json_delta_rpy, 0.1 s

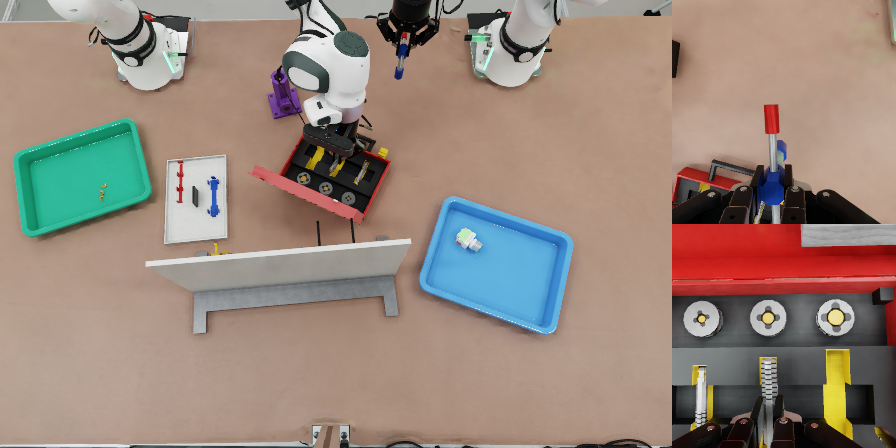R 314 28 45, 18 -9 -98, -43 -90 0, 13. L 147 180 252, 0 0 -100, 18 98 0, 21. Camera 850 35 1043, -33 -1 -94, 0 100 -1

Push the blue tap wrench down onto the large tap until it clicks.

{"right": {"position": {"x": -0.7, "y": 0.3, "z": -1.6}, "rotation": {"roll": 0.3, "pitch": 0.6, "yaw": 0.1}, "grip": 0.00}, "left": {"grip": 0.00}}
